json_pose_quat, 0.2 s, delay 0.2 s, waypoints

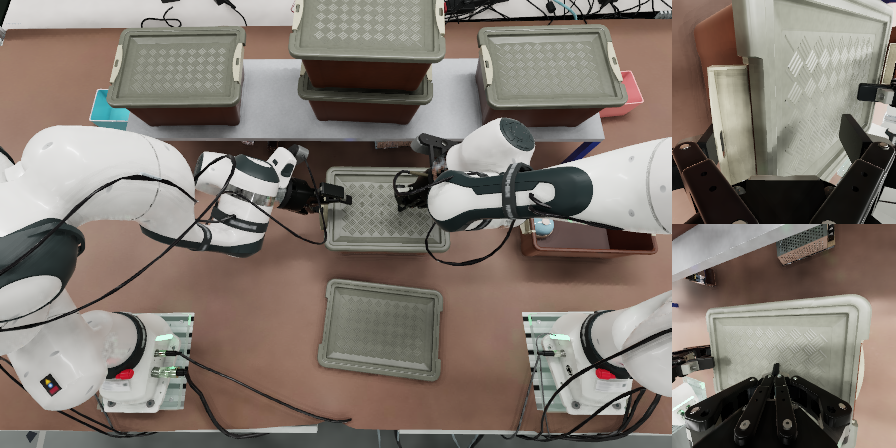R 305 -104 142, 2 41 -91, -2 -91 -41, 0. L 314 45 125, 3 -76 -65, -2 -65 76, 88. Camera -43 32 1036, 32 2 -95, 0 -100 -3
{"right": {"position": [0.305, -0.104, 0.142], "rotation": [0.207, -0.978, 0.014, -0.005], "gripper": 0.000}, "left": {"position": [0.314, 0.045, 0.125], "rotation": [0.417, 0.909, -0.005, 0.018], "gripper": 0.088}}

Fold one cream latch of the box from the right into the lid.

{"right": {"position": [0.307, -0.099, 0.136], "rotation": [0.209, -0.978, 0.013, -0.002]}, "left": {"position": [0.308, 0.054, 0.152], "rotation": [0.423, 0.906, -0.007, 0.010]}}
